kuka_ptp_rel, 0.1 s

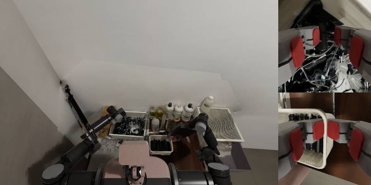R joints -55 75 -115 119 56 -120 -122, 375 -274 85, 5 37 -93, -2 -93 -37, 8. L joints -147 -110 144 -36 -22 71 -79, 626 172 23, 36 -8 -93, 43 -87 24, 38. Camera -126 -27 1223, 69 2 -73, 0 -100 -2

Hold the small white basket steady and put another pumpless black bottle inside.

R: GRIP(7.4)
L: PTP_REL {A1 0.21, A2 0.15, A3 -0.07, A4 -0.37, A5 0.08, A6 0.01, A7 -0.47}
L: GRIP(38.1)
